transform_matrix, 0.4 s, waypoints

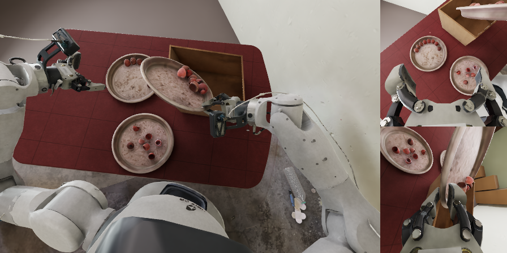R 424 92 271, -10 88 -46, 66 40 64, 15. L 355 446 329, 73 -32 -61, -39 -92 1, 126. Camera 151 17 899, 29 14 -95, 44 -90 0
right matrix: -0.745 0.660 -0.099 0.424 0.237 0.401 0.885 0.092 0.624 0.635 -0.455 0.271; gripper: 0.015
left matrix: 0.562 -0.390 0.730 0.355 -0.230 -0.921 -0.315 0.446 0.795 0.009 -0.607 0.329; gripper: 0.126

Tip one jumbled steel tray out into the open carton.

right matrix: -0.588 0.799 -0.128 0.448 0.217 0.308 0.926 0.092 0.779 0.517 -0.354 0.272; gripper: 0.000
